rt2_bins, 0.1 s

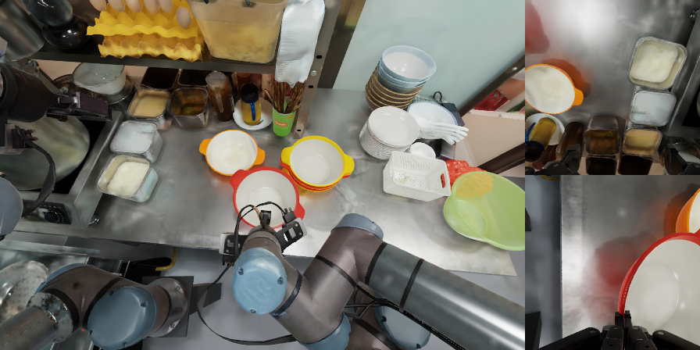R 198 -7 166, 43 -5 -90, 90 -10 43, 2. L 380 362 426, 48 -1 -88, 0 100 -1, 87. Camera 74 3 769, 44 -1 -90, -1 -100 0

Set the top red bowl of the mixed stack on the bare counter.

0 128 128 119 128 129 128 255 128 128 128 128 128 128 2
